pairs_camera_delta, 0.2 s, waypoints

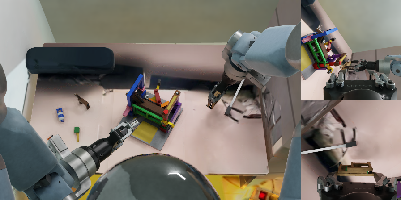R 219 -22 1261, -14 35 93, -62 70 -36, 86. L -33 61 1019, 63 -43 65, 42 -51 -75, 47. Camera 1215, 0 -43 -90

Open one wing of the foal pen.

R: position x=-38 y=-13 z=-86 rotation rx=-4.5 ry=+5.2 rz=+16.2 grip=-41 | L: position x=+0 y=+0 z=+0 rotation rx=+0.1 ry=+0.1 rz=+0.1 grip=+1
